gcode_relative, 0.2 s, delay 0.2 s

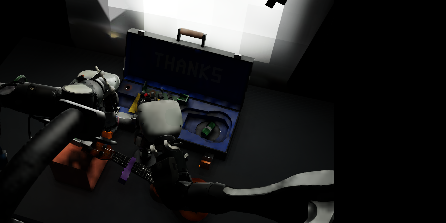R 416 48 151, 17 88 -44, 78 15 60, 29, tips -48 -98 66, -48 -43 71, -30 -74 2, -42 -74 -12, -52 -71 -29. L 387 112 166, -1 -26 -96, 92 37 -11, 17, tips 12 -90 76, 12 -46 77, 18 -73 14, 36 -72 6, 55 -70 -2. Camera -148 -204 938, 60 20 -77, 31 -95 0

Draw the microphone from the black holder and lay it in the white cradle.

T1 G91 G1 X0.5 Y-0.2 Z0.0 A-0.3 B-0.2 C-0.5 S46.8
T2 G91 G1 X-0.4 Y11.1 Z0.1 A-0.2 B-0.3 C-1.0 S0.0
